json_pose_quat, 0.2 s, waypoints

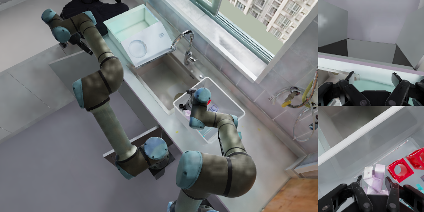R 322 313 769, 4 22 -98, 84 -54 -9, 60. L 36 976 898, 33 -18 -93, -5 98 -20, 88. Camera -132 8 1928, 26 34 -91, 80 -60 0
{"right": {"position": [0.322, 0.313, 0.769], "rotation": [0.088, -0.875, -0.471, -0.069], "gripper": 0.060}, "left": {"position": [0.036, 0.976, 0.898], "rotation": [0.163, -0.042, 0.981, -0.097], "gripper": 0.088}}

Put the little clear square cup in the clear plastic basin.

{"right": {"position": [0.324, 0.311, 0.786], "rotation": [0.088, -0.875, -0.470, -0.069]}, "left": {"rotation": [0.164, -0.042, 0.981, -0.097]}}
